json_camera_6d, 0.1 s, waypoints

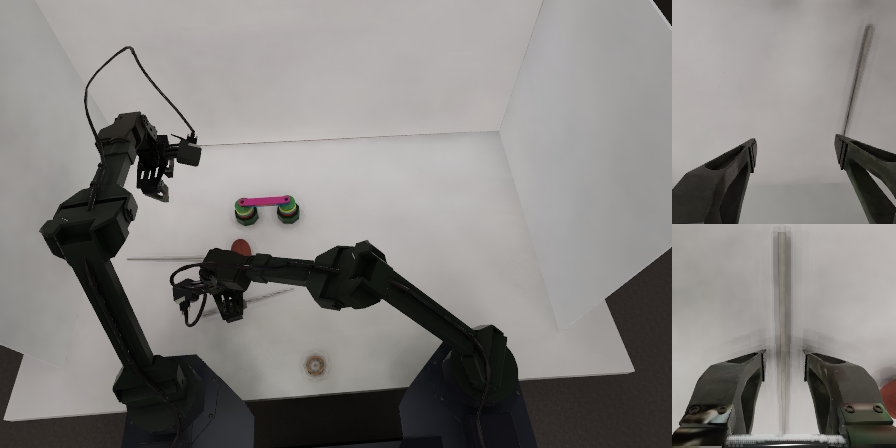R -237 188 992, 0 52 86, -29 -82 49, 32. L -408 -91 995, -1 52 85, 6 85 -52, 66. Camera 960, -1 -52 -86
{"right": {"position": [-0.237, 0.188, 0.992], "rotation": [-0.957, 0.247, -0.150, -0.289, -0.821, 0.493], "gripper": 0.032}, "left": {"position": [-0.408, -0.091, 0.995], "rotation": [0.998, -0.048, 0.039, 0.062, 0.851, -0.522], "gripper": 0.066}}

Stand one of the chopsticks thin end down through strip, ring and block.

{"right": {"position": [-0.233, 0.192, 0.994], "rotation": [-0.956, 0.255, -0.143, -0.292, -0.816, 0.499], "gripper": 0.032}, "left": {"position": [-0.408, -0.091, 0.994], "rotation": [0.998, -0.053, 0.036, 0.064, 0.852, -0.520], "gripper": 0.068}}
